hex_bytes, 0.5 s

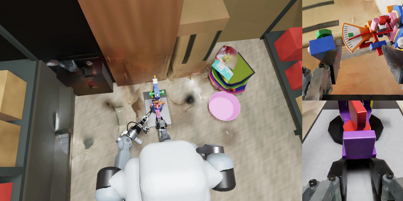R 39 1467 381, -20 47 86, 97 0 22, 30. L -24 1292 373, 59 13 80, -25 97 3, 55. Camera 1493, -1 94 34, 100 1 0

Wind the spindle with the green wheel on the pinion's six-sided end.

7FE78380E7D981A820D92800800800800800800718
